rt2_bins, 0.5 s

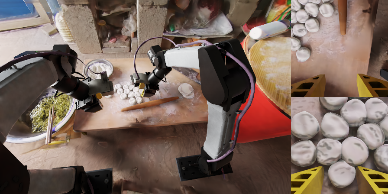R 363 -32 13, -5 50 -87, 100 10 0, 39. L 266 151 117, 5 -42 -91, -99 -13 1, 38. Camera 3 40 587, 49 -12 -86, -14 -99 6

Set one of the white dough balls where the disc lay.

0 129 128 129 128 128 128 195 128 128 128 128 128 128 150
